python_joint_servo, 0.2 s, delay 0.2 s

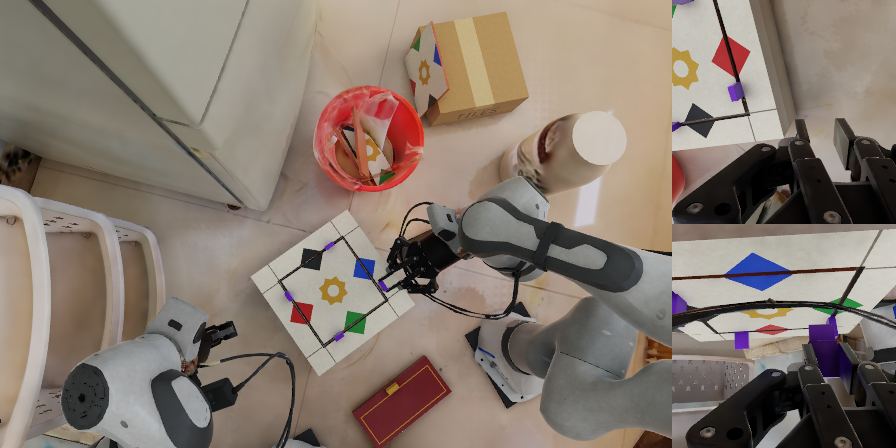R joints 36 -24 -30 -167 61 129 -131, 285 -91 181, -9 82 -57, -100 -8 5, 21. L joints 7 -29 -8 -150 -20 117 19, 369 240 257, -4 -25 -97, 14 96 -25, 24. Camera 373 42 1100, 8 -11 -99, -49 -87 5
right.servo_j([0.626, -0.416, -0.515, -2.922, 1.068, 2.244, -2.294])
right.gripper.move(0.021)
left.servo_j([0.122, -0.501, -0.140, -2.614, -0.356, 2.044, 0.333])
left.gripper.move(0.024)

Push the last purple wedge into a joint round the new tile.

right.servo_j([0.669, -0.246, -0.539, -2.898, 1.226, 2.238, -2.525])
right.gripper.move(0.000)
